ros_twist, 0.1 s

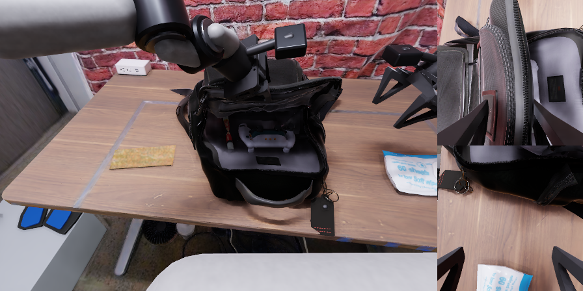R 439 -302 207, 0 41 -91, 100 -1 -1, 84. L 443 -32 256, 33 -64 -70, -89 4 -45, 42. Base. Camera 64 61 484, 70 0 -71, 0 -100 0

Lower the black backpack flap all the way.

right_twist: {linear: {x: 0.000, y: 0.000, z: 0.000}, angular: {x: 0.00, y: 0.00, z: 0.00}}
right_gripper: {position: 0.084}
left_twist: {linear: {x: -0.037, y: -0.012, z: -0.036}, angular: {x: 0.03, y: -0.08, z: 0.05}}
left_gripper: {position: 0.044}
cmd_vel: {linear: {x: 0.000, y: 0.000}, angular: {z: 0.00}}
